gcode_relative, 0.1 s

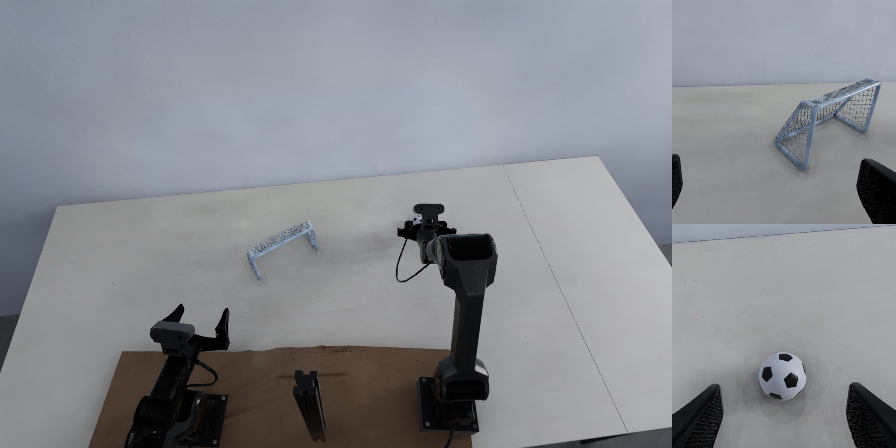R 489 -314 53, 80 -4 -59, -5 -100 0, 68. L 184 258 180, 96 -17 -24, -17 -99 2, 100. Camera -184 -33 1050, 57 -2 -82, -5 -100 -1

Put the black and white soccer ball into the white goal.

T1 G91 G1 X9.5 Y0.2 Z-7.9 A0.0 B0.0 C0.0 S67.2
